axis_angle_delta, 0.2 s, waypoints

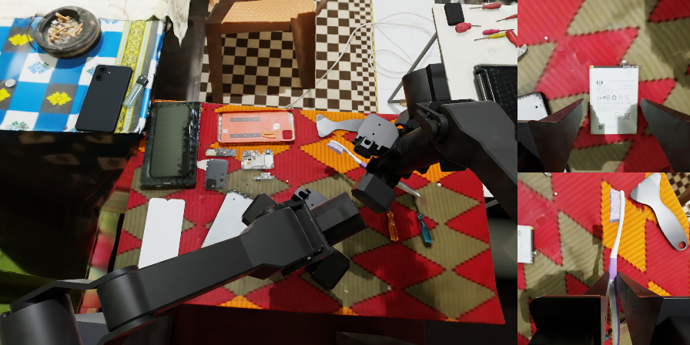R 380 -206 64, 12 22 -97, 86 -50 -1, 7. L 246 -75 24, 22 -15 -96, -56 -83 0, 69. Camera 133 -14 677, 34 3 -94, 8 -100 0

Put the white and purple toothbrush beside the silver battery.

right position: 0.0 0.0 0.0; rotation: -0.16 0.99 -0.06 0.1; gripper: 0.0
left position: 0.0 2.7 2.7; rotation: -0.58 -0.77 0.26 0.1; gripper: 7.1
